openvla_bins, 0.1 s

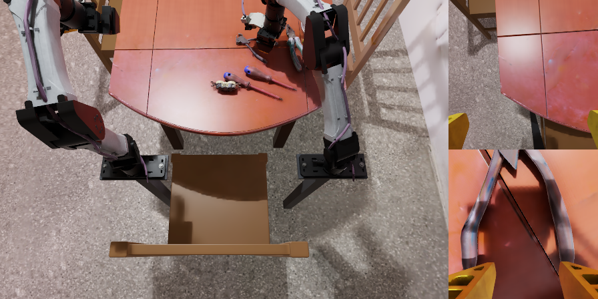R 159 -375 1019, 2 33 94, 45 -84 29, 49. L -329 -309 722, 3 -13 99, 100 3 -3, 94. Camera 866, -2 -34 -94

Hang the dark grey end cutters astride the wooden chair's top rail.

130 127 134 125 127 123 136 128 128 128 128 128 128 255
